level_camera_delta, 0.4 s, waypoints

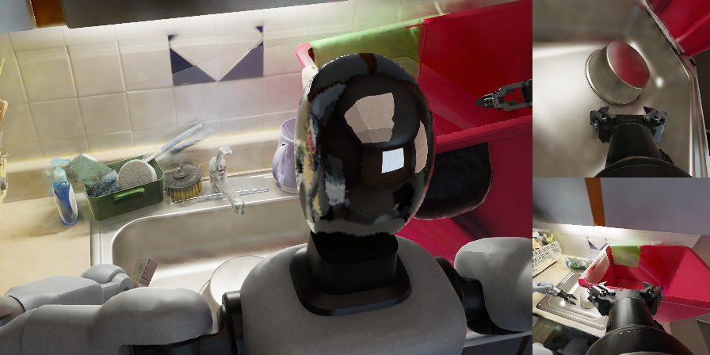R 383 583 917, -35 58 73, 90 -1 44, 102. L -111 1179 882, 67 72 17, 70 -55 -46, 101. Camera 1222, 0 64 77, 100 0 0

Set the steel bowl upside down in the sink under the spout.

L468428494505496502501
